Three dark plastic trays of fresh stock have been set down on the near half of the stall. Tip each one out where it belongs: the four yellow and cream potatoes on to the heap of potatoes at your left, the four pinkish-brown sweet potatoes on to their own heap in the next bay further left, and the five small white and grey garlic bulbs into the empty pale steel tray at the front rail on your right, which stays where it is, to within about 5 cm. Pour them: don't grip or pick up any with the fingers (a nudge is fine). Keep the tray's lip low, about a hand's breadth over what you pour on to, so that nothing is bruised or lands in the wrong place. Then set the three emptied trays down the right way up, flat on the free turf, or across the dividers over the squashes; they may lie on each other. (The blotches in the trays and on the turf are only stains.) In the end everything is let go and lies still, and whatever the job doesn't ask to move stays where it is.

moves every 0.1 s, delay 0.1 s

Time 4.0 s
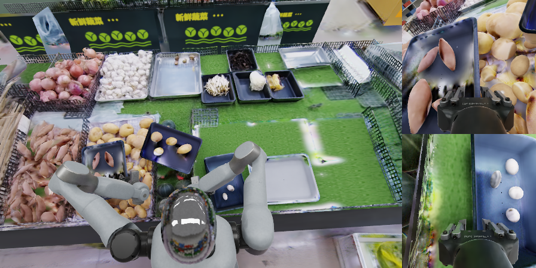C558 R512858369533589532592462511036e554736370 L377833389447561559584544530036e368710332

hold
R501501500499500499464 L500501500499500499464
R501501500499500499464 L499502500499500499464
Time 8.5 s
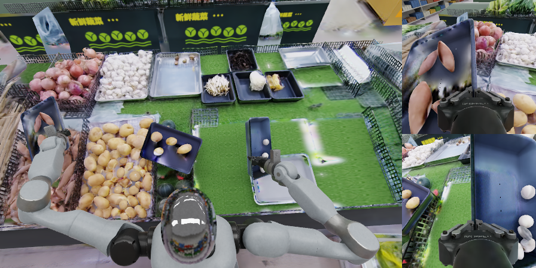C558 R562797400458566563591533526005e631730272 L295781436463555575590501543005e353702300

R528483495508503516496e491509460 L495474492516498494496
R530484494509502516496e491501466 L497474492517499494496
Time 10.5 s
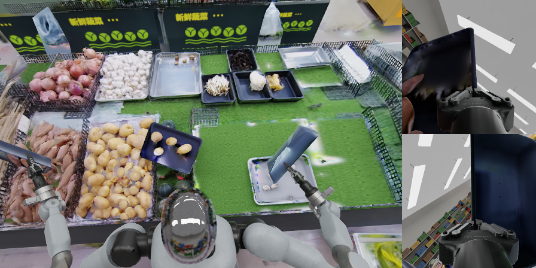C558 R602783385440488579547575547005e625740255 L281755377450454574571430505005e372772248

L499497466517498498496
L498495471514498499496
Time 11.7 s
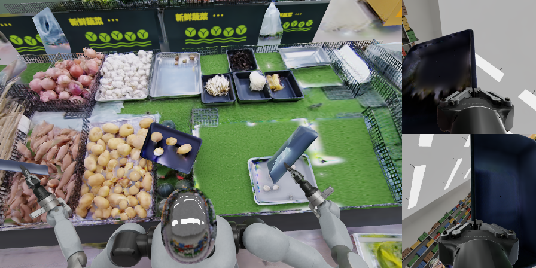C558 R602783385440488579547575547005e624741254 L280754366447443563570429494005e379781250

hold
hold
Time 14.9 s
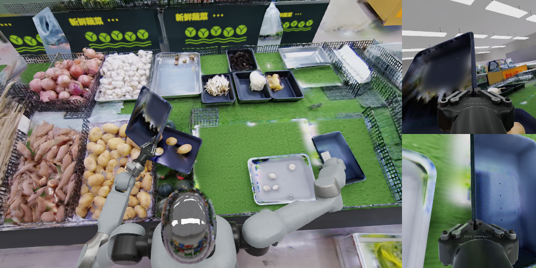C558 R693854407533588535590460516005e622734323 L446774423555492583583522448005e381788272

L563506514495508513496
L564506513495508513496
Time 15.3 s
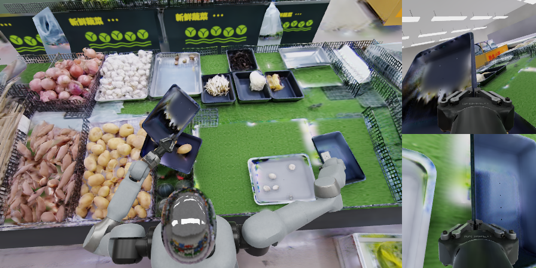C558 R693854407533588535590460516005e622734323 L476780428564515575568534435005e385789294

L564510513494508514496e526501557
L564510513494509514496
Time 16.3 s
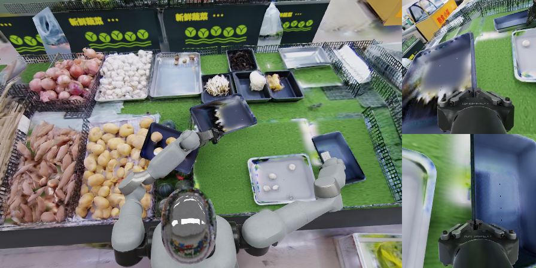C558 R693854407533588535590460516005e622734323 L536798436565559548527541413005e418772344

L521552509498502507496
L511555507498501504496
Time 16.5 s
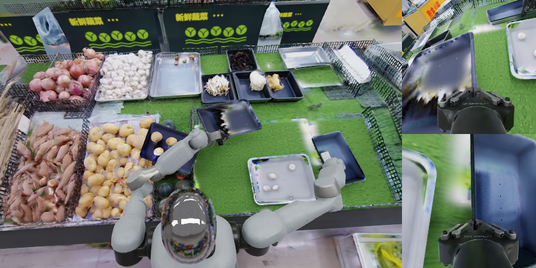C558 R693854407533588535590460516005e622734323 L542807437563563545523541412005e424771346

L500558506499499503496
L498558504
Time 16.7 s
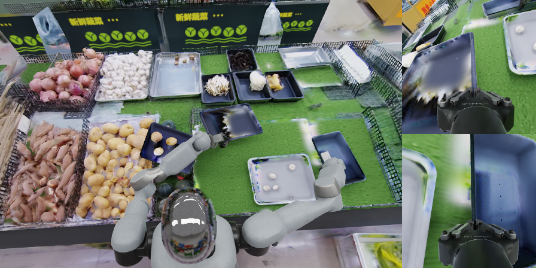C558 R693854407533588535590460516005e622734323 L542819438562565545522540411005e427774345

L499553502
L499549502e507506496
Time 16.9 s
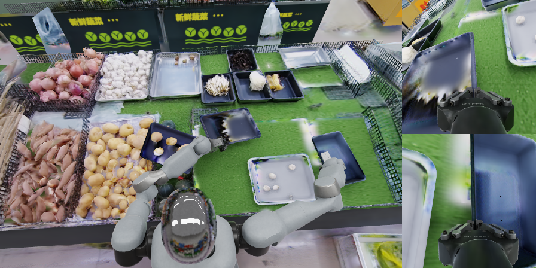C558 R693854407533588535590460516005e622734323 L542833438562565545522540411005e429776343

L498539503e506502499
L497533503
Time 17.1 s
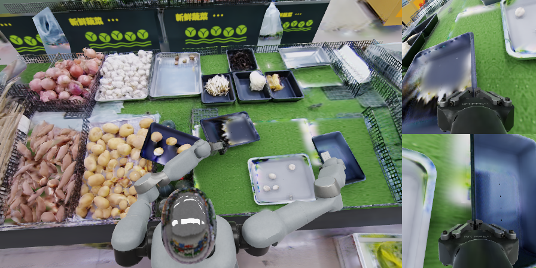C558 R693854407533588535590460516005e622734323 L542839438561566544522540411005e430777343

L499521504
L498519501
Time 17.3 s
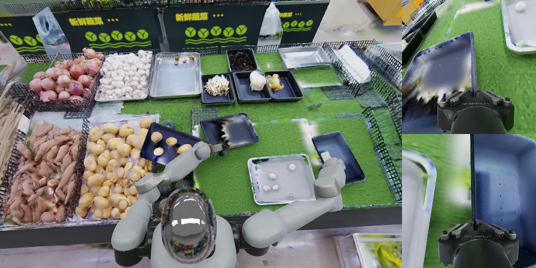C558 R693854407533588535590460516005e622734323 L543842439562565545522541411005e431778342

L497514501
L498509501
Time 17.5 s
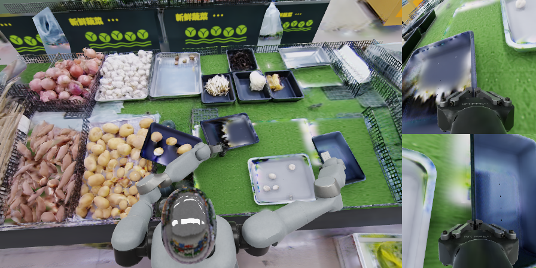C558 R693854407533588535590460516005e622734323 L543845439562565545522541411005e432778342

L498506501e498496504
L497505501e497496504
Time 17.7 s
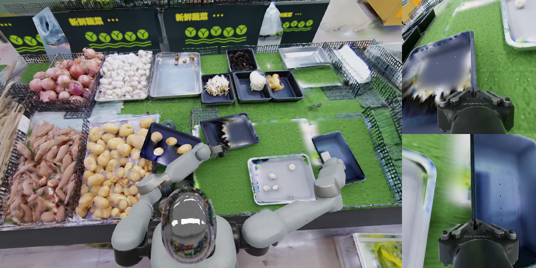C558 R693854407533588535590460516005e622734323 L543845438562564545523540411005e432778342

L496504501
L496504502
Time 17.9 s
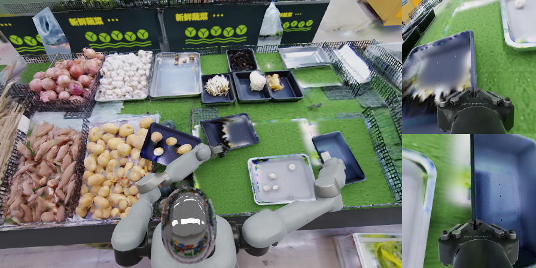C558 R693854407533588535590460516005e622734323 L543845438562565545522541411005e432777343

L496504502
L496503502
L497503501
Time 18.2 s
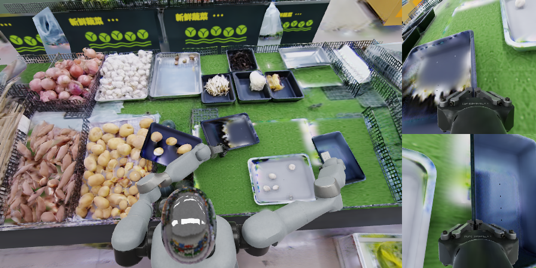C558 R693854407533588535590460516005e622734323 L543845438562565545522541411005e432777343

L497502501
L497502501
L497502501
L498502501
L498501501
L498501501
L498501500
L498501500
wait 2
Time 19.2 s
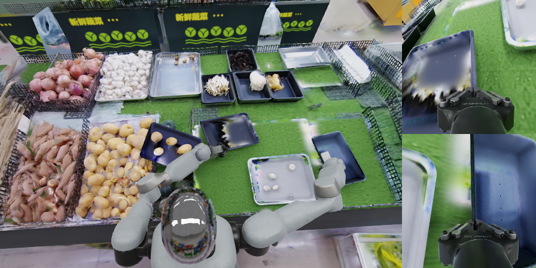C558 R693854407533588535590460516005e622734323 L543845439561565545522541411005e432777343

hold
R496490497500500500540 L497490494500500500532
R492479493500500500540 L495479487500500500532
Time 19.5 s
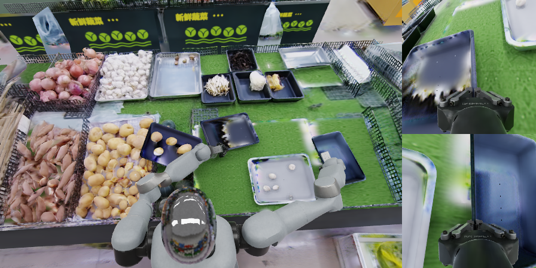C558 R692851406533588535590460516021e624731320 L538845438559567546523541412019e428777343

R489467491501501500532 L499464480500502498525
R485463490501500501512 L506453474501504497508
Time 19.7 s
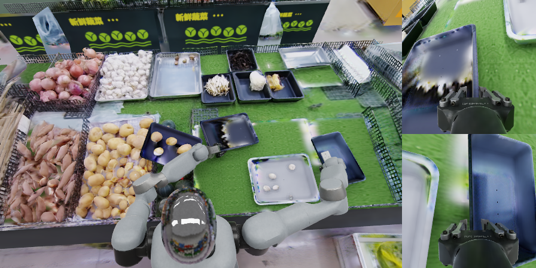C558 R691846404534587534590459516042e626727315 L536842436558567546523540411034e424777342

R483458494 L495453474501506498500
R487454496 L488455472500509498500
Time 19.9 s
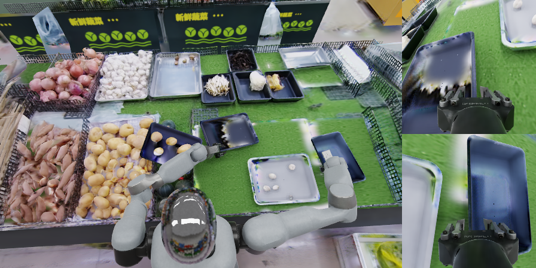C558 R688836401534588534590459517043e630721305 L532833430560567543520540410035e415775341

R490456500 L475456475500512498500
R493459503 L468458475500514499500e450474499
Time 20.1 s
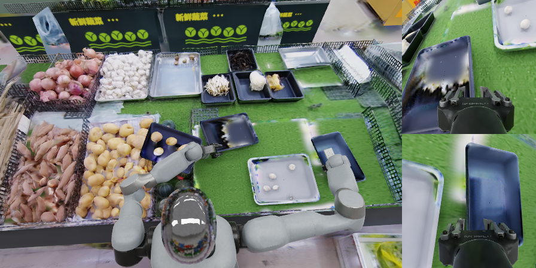C558 R687829400533588534590459516043e631720301 L527828426563568539515539409035e408772341

R496470503 L459462476500514500500
R498480503 L458464473500516500500
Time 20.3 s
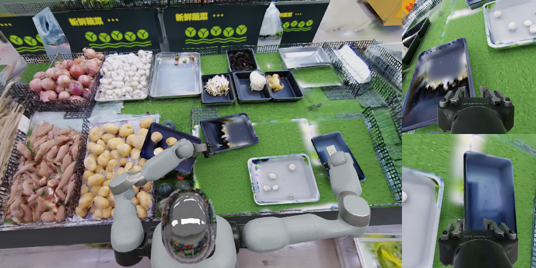C558 R686822401533588535590460516043e631720297 L513820421566569531504538408035e395765339

R498491501 L455468473499516500500
R499497501 L453470474499514500500
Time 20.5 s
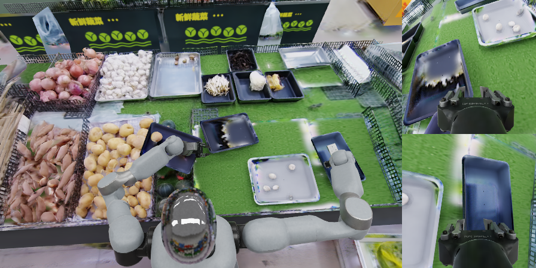C558 R686821401533588536590460516043e631720296 L505816417567570525496537407035e388761337

L452474475500513500500e465486478
L451477474500513500500e469490476
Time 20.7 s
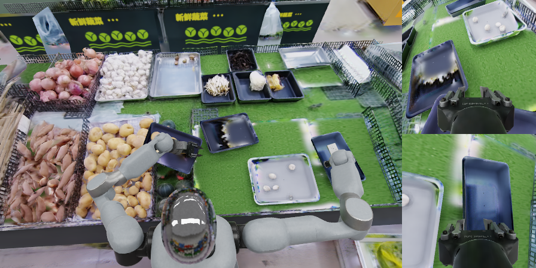C558 R686821401533588536590460516043e631720296 L493811413568571518488536407035e380757333

L450481474499511500500
L449483474499510500500
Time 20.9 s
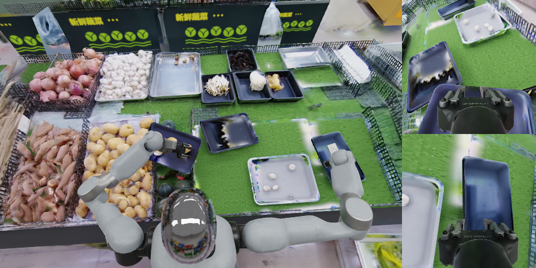C558 R686821401533588536590460516043e631720296 L481809408569571512481534408035e373755327

L449484474500510500500
L448484475501509500500e477490471
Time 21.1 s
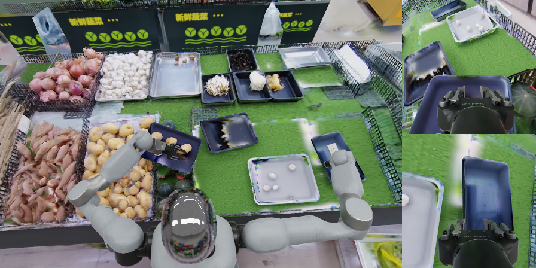C558 R686821401533588536590460516043e631720296 L469806402569572507475533409035e367751321

L448485476500508500500e479491470
L451487476500507499500
